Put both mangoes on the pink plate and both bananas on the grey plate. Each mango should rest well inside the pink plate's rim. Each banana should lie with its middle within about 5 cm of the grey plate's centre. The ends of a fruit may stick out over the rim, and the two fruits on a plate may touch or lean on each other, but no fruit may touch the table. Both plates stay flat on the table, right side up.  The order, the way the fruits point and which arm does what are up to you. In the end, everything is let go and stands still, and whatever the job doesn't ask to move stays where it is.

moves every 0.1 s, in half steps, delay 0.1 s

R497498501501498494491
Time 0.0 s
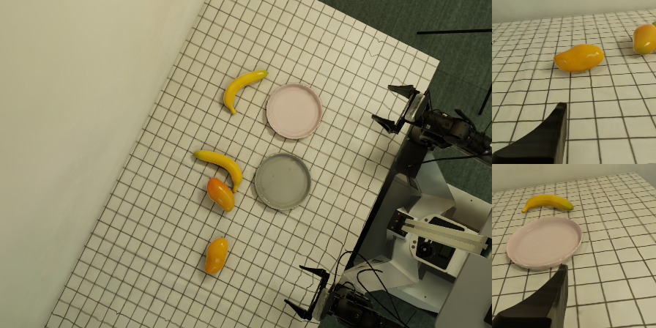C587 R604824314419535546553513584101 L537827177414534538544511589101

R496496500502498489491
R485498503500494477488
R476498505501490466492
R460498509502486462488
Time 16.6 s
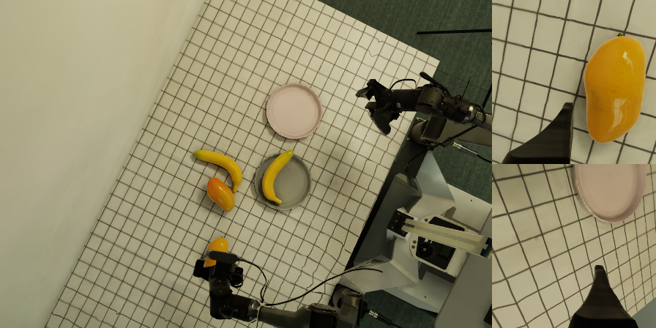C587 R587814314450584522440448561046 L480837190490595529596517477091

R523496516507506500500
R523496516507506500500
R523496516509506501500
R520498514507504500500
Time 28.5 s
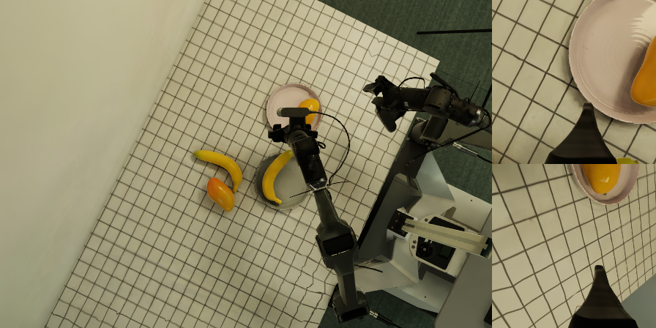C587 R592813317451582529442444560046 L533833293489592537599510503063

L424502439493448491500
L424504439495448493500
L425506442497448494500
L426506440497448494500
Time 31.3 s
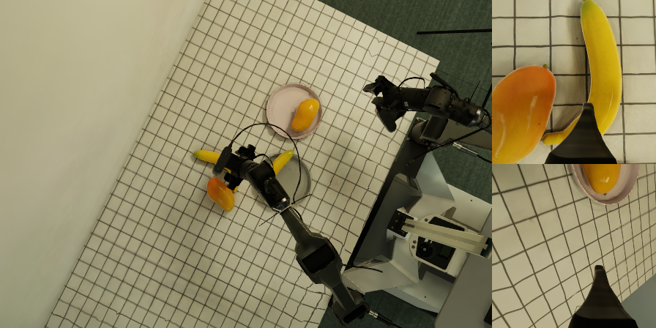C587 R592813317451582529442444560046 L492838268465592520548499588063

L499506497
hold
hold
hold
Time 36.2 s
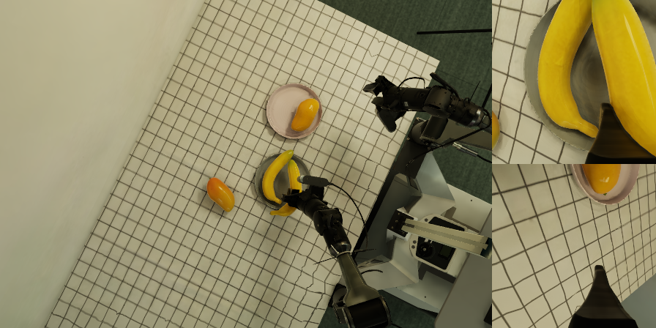C587 R592813317451582529442444560046 L541842244473591532593533482036

L505542503
L505542503
L503534502
L503528502498502499500
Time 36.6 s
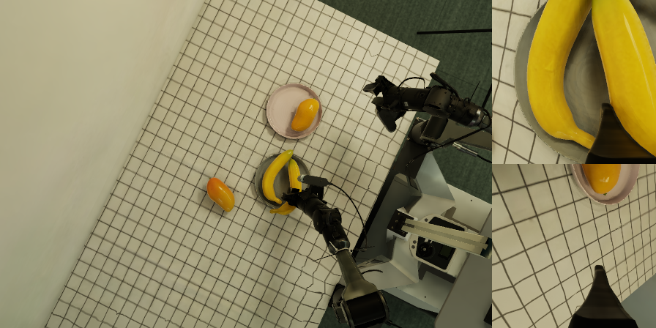C587 R592813317451582529442444560046 L541847245473591533592534481036

L503526502
L502526501
L500528500
L500526500
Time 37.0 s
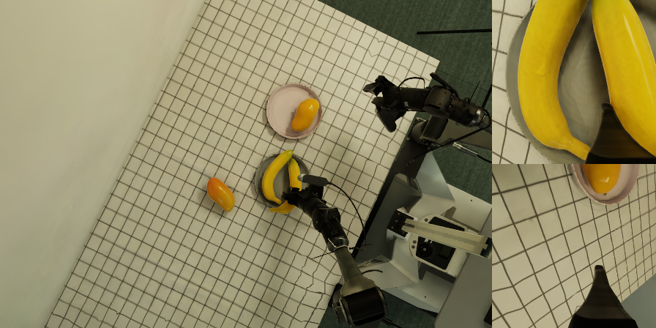C587 R592813317451582529442444560046 L541850245474591533592534480036

L499520497
L499514497
L500512496
L500510496
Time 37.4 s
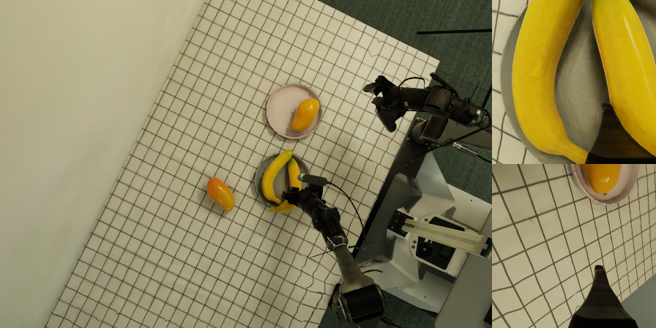C587 R592813317451582529442444560046 L541852245474591533592534480036

L500510496
L499510497
L499510497
L499506497
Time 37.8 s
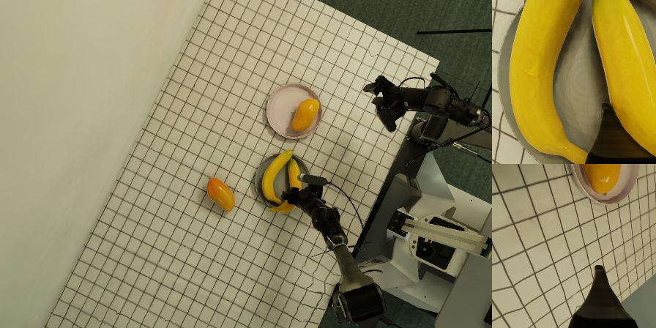C587 R592813317451582529442444560046 L541852245474591533592534480036

L499504497
L499504497
hold
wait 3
L501502498501500498514
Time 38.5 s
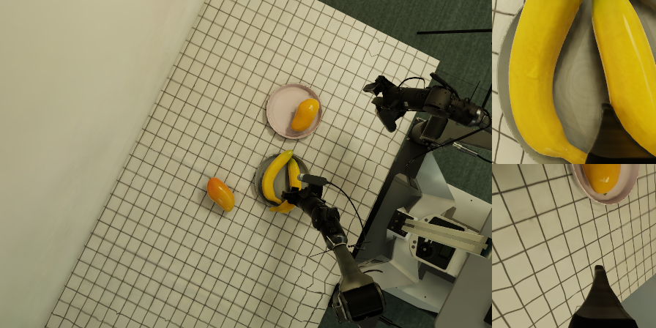C587 R592813317451582529442444560046 L541853245474591533592534480036

L501502498500500500510
L501500498500500500505
L501496503
L498496503
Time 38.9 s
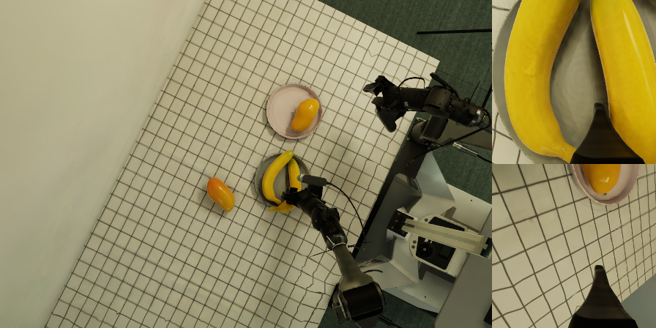C587 R592813317451582529442444560046 L542854245474591532592533480046

L498494503
L504480498
L509466493
L507442483503498499500
L505428475501494498500
L489430475503484495508
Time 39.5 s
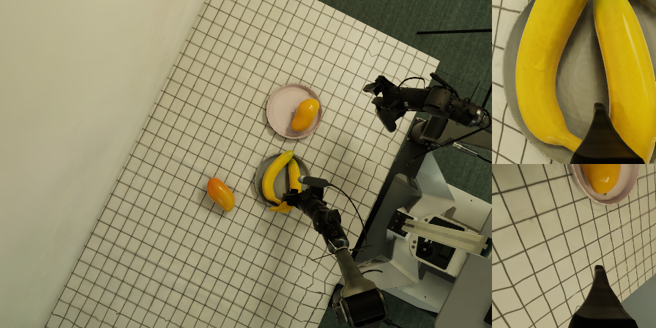C587 R592813317451582529442444560046 L542849243474591533592533481046

L470436480506474490508
L448450490511464485514
L435460492512458484510
L427470494515456483514
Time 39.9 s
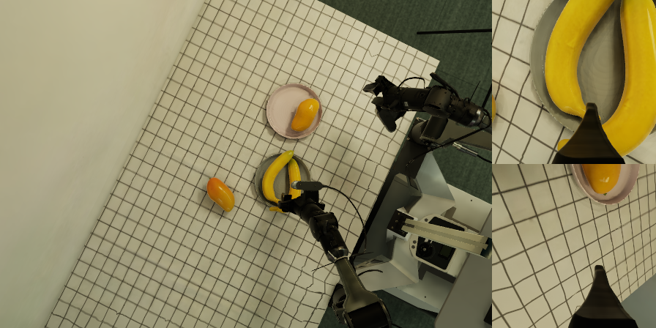C587 R592813317451582529442444560046 L537841240474591532596528497060

L423478497515456483510
L420486497515458483514
L419492496515458483510
L419494496514460485514
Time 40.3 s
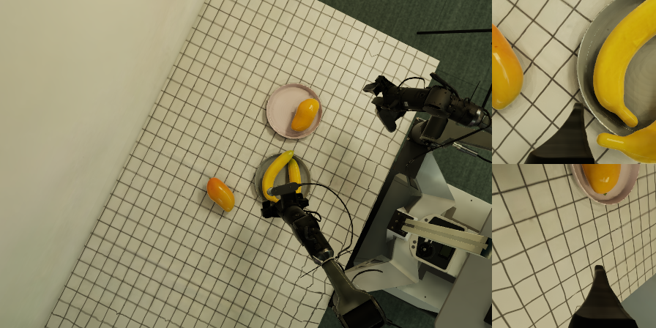C587 R592813317451582529442444560046 L524838240474591533595519524078

L416496497515460486510
L416496497517460487505
L415496499519460488500
L414494501520460489500
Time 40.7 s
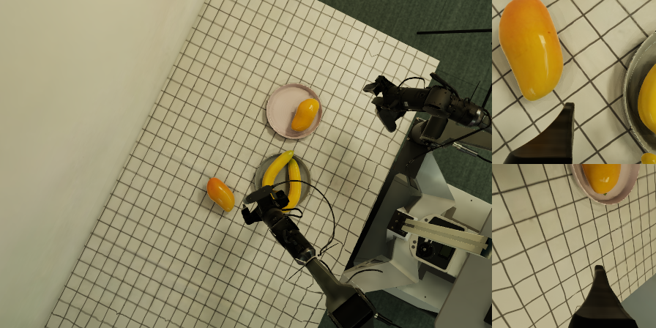C587 R592813317451582529442444560046 L511839238473590534588509546090

L416492504519464491500
L439492506515474495500
L448492506514480496500
L451492504513482498500
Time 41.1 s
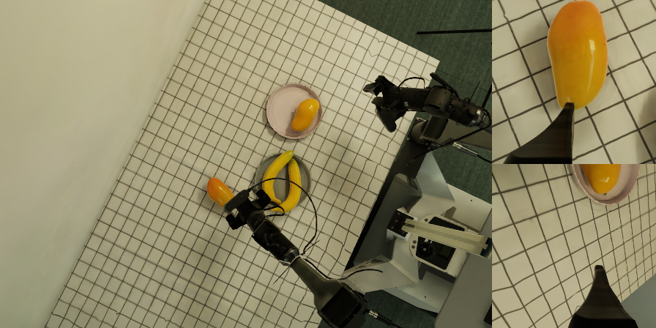C587 R592813317451582529442444560046 L499839238472589535578500562090

L454490508513482498500
L457488507513484498500
L466488506510488499500
L473490507509490501500
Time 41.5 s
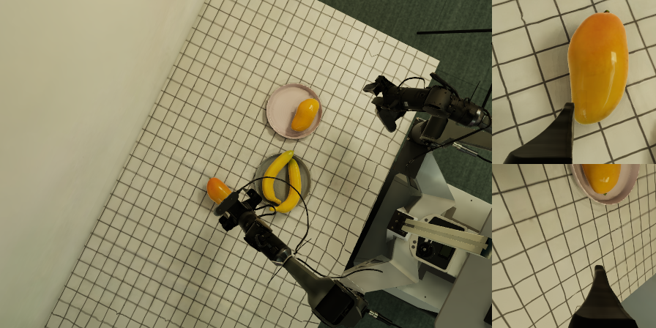C587 R592813317451582529442444560046 L493840238471588537573496569090

L475490506509492501500
L475490506509492501500
L474488505508492502500
L474488505508492502500
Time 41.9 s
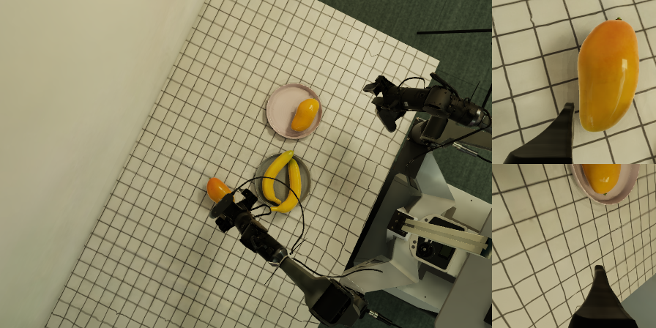C587 R592813317451582529442444560046 L490840237470588538569493572090

L475488506508492502500
L482488508506494501500
L488488509505496503500
L490488508
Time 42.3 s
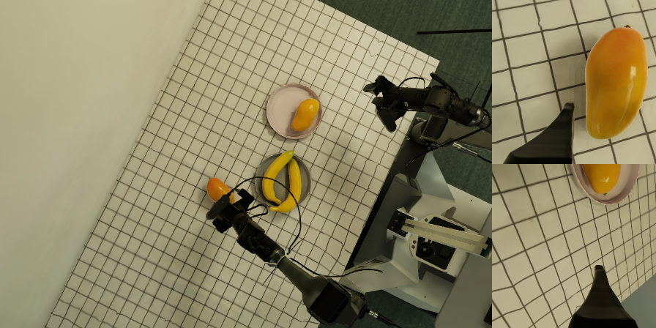C587 R592813317451582529442444560046 L488840237469587538567492574090

L491488507
L493488505
L494488506
L494490506
L495492504
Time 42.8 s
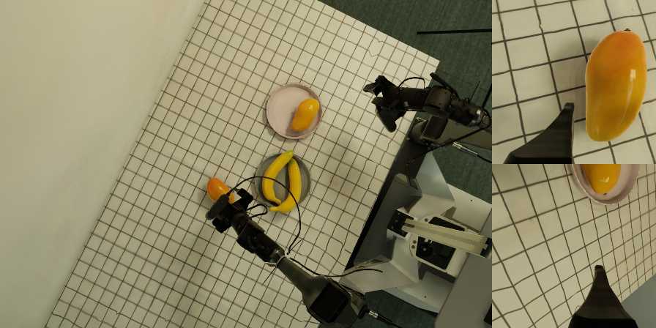C587 R592813317451582529442444560046 L488840238468587538567492574090

L496494502
L499496502
hold
hold
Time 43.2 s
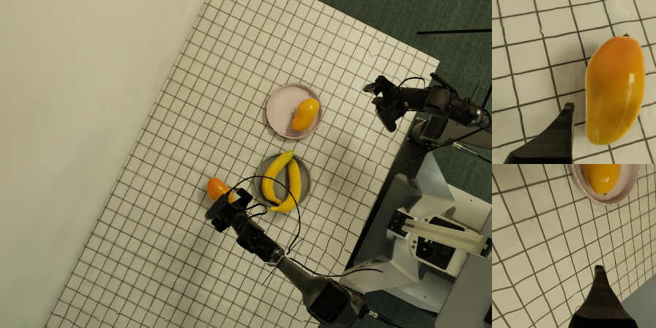C587 R592813317451582529442444560046 L487839238467586539567492574090

hold
L491522511
L481544521
L474564529
L473576530
L479560527
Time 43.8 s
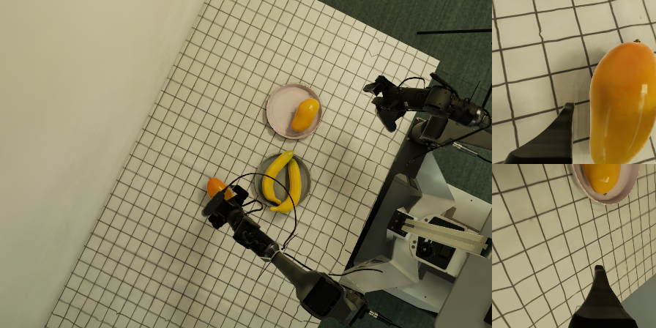C587 R592813317451582529442444560046 L483846241467586539565491575090

L487542522
L495522516
L500512512
L502508508500502500494
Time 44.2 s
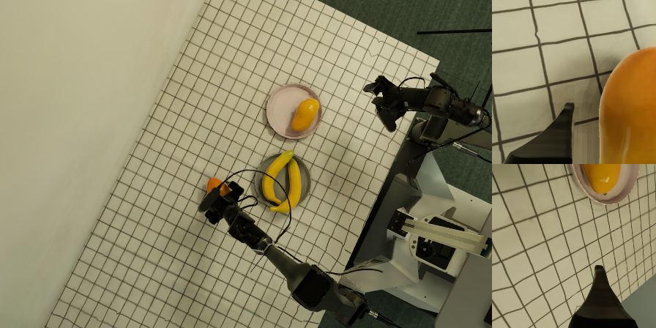C587 R592813317451582529442444560046 L480852243467586539565491576090

L505506507498502499494
L506506506498504499488
L507506504497504501488
L508508502497504501488
